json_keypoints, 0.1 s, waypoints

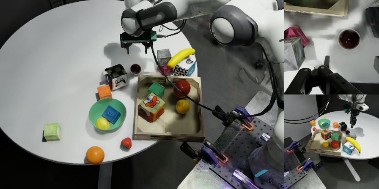R 701 -69 124, -5 4 -100, 72 69 -1, 75. Camera 85 590 1110, 37 -42 -83, -75 -66 0
{"arm": {"points": [706.7, -74.0, 243.8, 666.6, -102.3, 124.4, 735.2, -36.5, 123.6]}}

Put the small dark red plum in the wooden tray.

{"arm": {"points": [696.5, -61.0, 231.2, 654.8, -86.3, 111.6, 734.3, -32.9, 110.9]}}
